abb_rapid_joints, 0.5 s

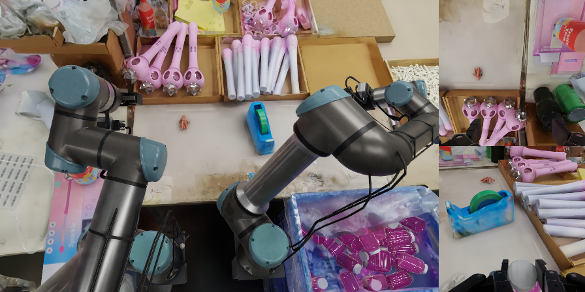R joints 30 -58 83 -77 -54 33, 513 -481 142, 25 72 -65, 96 -29 6, 38. L joints 73 -127 113 -103 -81 -15, 371 238 429, 48 2 -88, -1 100 2, 88. Camera -120 12 1146, 43 -5 -90, -6 -100 3
T_ROB_R: MoveAbsJ [29.8,-57.9,83.1,-77.3,-54.5,32.6], vmax, fine, tool0;
T_ROB_R: g_MoveTo 38.0;
T_ROB_L: MoveAbsJ [72.8,-127.1,112.6,-103.1,-81.0,-15.2], vmax, fine, tool0;
T_ROB_L: g_MoveTo 87.6;

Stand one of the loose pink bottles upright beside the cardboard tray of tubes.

T_ROB_R: MoveAbsJ [33.2,-54.1,79.9,-73.8,-51.5,35.2], vmax, fine, tool0;
T_ROB_R: g_MoveTo 0.4;
